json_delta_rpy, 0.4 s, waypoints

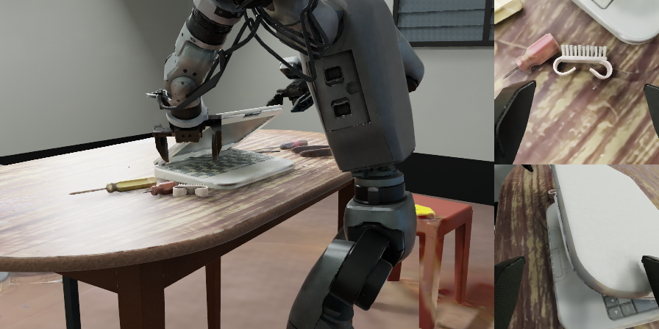R 181 -128 126, 22 90 -38, 94 -29 -14, 82. L 194 188 78, 29 -50 -82, -85 -52 1, 74. Camera -323 907 253, 48 -85 -21, -87 -49 0

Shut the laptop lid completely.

{"right": {"position": {"x": -28.8, "y": 11.3, "z": -59.4}, "rotation": {"roll": -6.3, "pitch": 3.8, "yaw": -3.2}}, "left": {"position": {"x": 0.1, "y": 0.0, "z": -0.1}, "rotation": {"roll": 0.0, "pitch": 0.1, "yaw": 0.0}, "grip": 0.92}}
